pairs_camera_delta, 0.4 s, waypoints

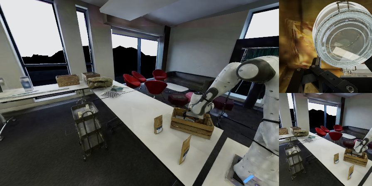R 520 289 996, 5 84 54, -92 -17 35, 87. Camera 703, 1 -93 -37

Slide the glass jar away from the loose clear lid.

position x=+1 y=+3 z=-8 rotation rx=-0.4 ry=+0.7 rz=-0.5 grip=-1
